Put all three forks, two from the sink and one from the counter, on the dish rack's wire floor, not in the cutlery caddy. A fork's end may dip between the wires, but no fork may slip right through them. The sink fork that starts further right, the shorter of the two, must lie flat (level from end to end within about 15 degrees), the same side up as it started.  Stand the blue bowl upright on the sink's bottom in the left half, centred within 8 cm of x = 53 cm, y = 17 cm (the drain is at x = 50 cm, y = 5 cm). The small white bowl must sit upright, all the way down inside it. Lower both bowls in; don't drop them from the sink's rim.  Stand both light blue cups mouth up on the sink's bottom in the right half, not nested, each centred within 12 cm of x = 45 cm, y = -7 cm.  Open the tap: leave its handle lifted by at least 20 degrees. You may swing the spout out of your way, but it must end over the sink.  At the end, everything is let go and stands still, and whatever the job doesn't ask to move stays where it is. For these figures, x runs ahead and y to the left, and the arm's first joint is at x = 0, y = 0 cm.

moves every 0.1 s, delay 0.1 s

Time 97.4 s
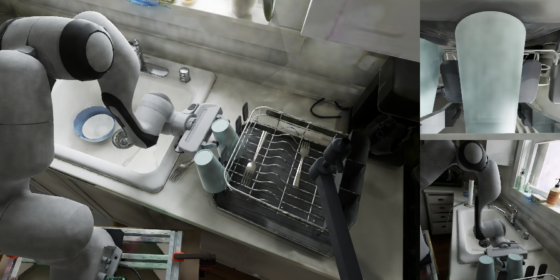C559 R514681366587471461541500591076e431588353

hold
hold
hold
hold
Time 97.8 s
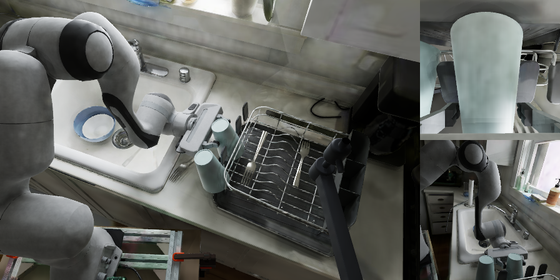C559 R514681367587470462540500592076e430588354

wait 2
R500499499500501501495
R500499499500501501495
R500499499500501501493
R500499499500501501493
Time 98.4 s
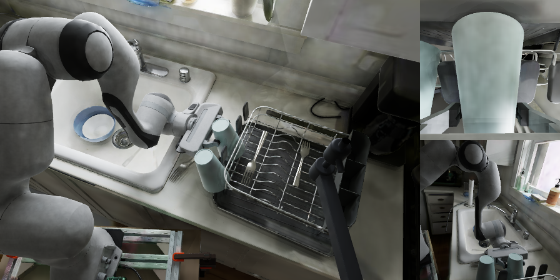C559 R514681367587470462540500592069e430588354

R499499499500501501493
R499499499500501501493
R499499499500501501495
R499499499500501501495
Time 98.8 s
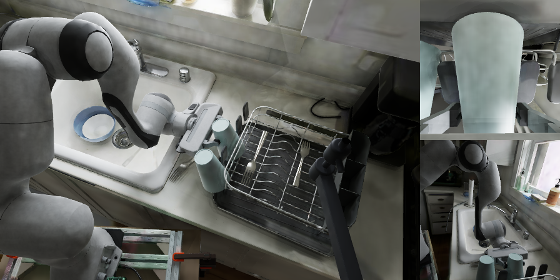C559 R514681367587470462540500592067e430588354

R499499499500501501506
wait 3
R498488500503501508500
R497477501507500515500
R495463501510500520500
R492451500511500522500
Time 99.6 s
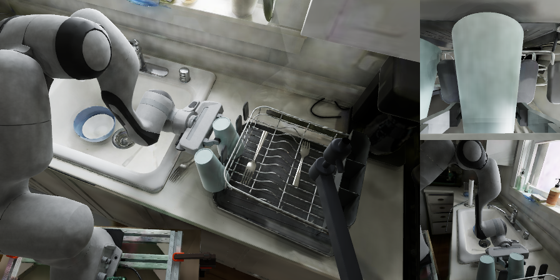C559 R515679368589480460541500591067e430581349

R490443499510499519500
R489440497509498515500
R488443495506498510500
R488448493503499506500
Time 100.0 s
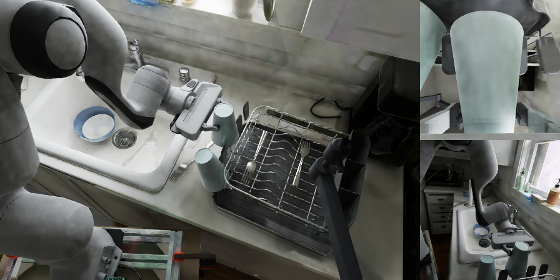C559 R513664371591498458542499591067e429566336

R485460494496498505500
R482469497491498505500
R474482502478497508500
R467490506468496511500
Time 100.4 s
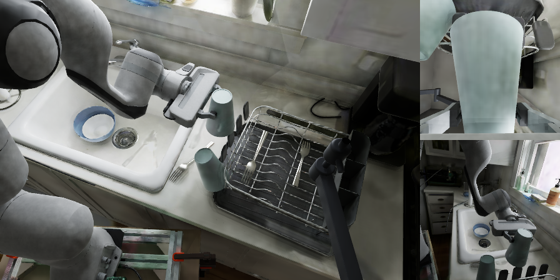C559 R511651371591504459540506591067e427558324

R459497510454496516500
R455502512444495519500
R460507511437496522500
R468512509434497522500
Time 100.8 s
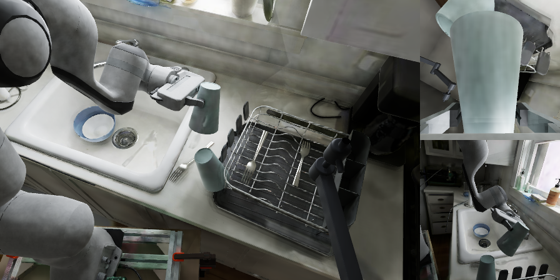C559 R500651376593504464529554579067e424557323

R481519505433498522500
R491526503432499521500
R497531503431499521500
R499534506431500521500
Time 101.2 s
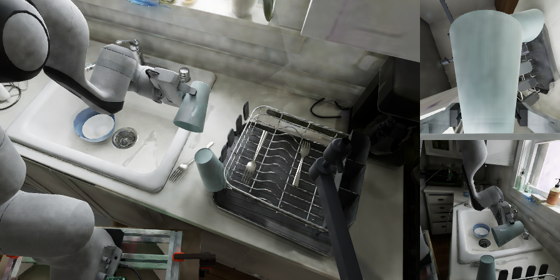C559 R494655379594504466501599515067e423559327

R500537509432500521500
R501539510432500521500
R503544509432500521500
R505549506432501522500
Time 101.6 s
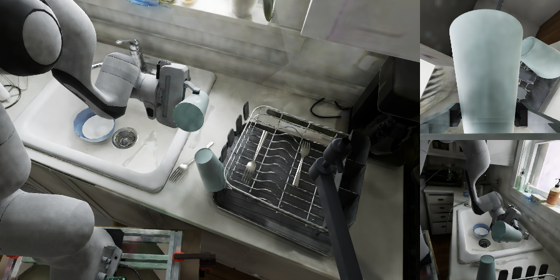C559 R493663380594503466481587454067e423563333

R507554503436501521500
R508557501440501519500
R508560501449501516500
R507562501457501513500
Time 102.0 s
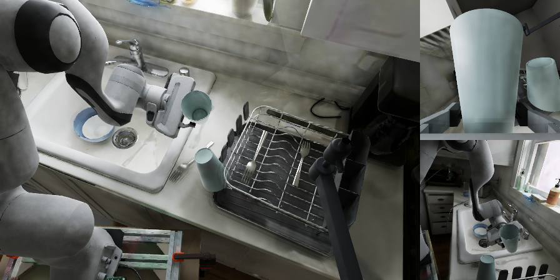C559 R495678380594503466466526409067e425572343

R505560502472501508500
R504556503485501503500
R503545503493501500500
R502535503497502499500
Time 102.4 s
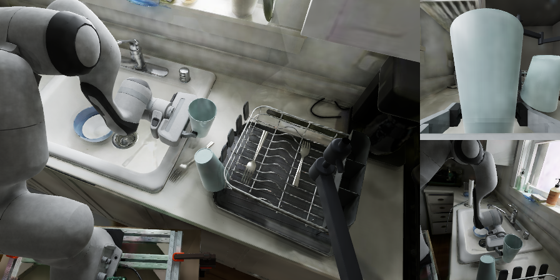C559 R496693380594503466466502406067e427582351

R502526503
R502520502
R502515501
R501511500
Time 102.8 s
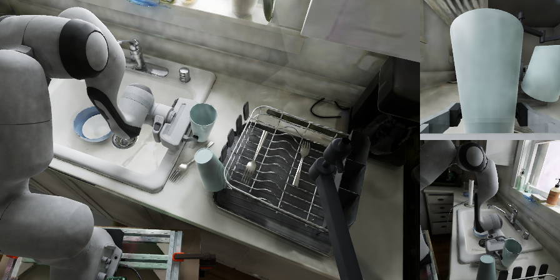C559 R496698381594502466466500406067e427587354

R501509499
R500508499
R500508498
R500508498
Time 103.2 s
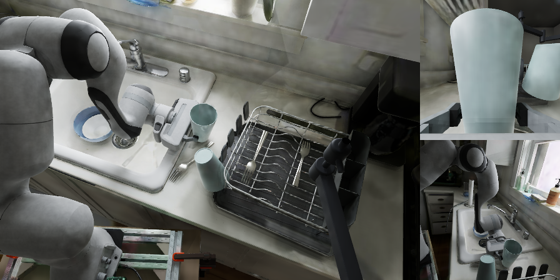C559 R496699381594502466466500406067e428589355

R501507498
R501505499
hold
hold
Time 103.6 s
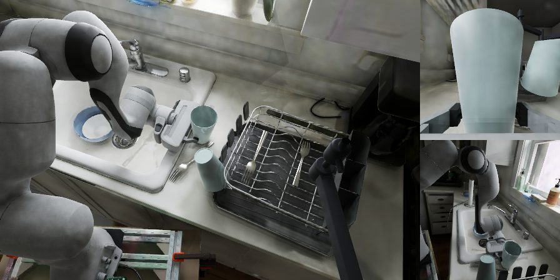C559 R496701381593502464464500407067e428590355

R499497500
R499497500
R499497500
R500498500
